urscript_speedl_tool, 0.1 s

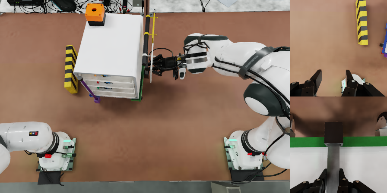R 8 877 518, -93 35 7, -7 0 -100, 25. L -636 565 393, 0 100 -1, 100 0 3, 50. Camera 1039, 0 93 36, 100 1 0

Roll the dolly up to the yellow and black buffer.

speedl(in_tool([-0.026, -0.059, 0.073, -0.16, 0.01, -0.07]), a=5) # right
rq_move(254) # right
speedl(in_tool([0.001, -0.001, -0.004, 0.00, 0.00, 0.00]), a=5) # left
rq_move(112) # left
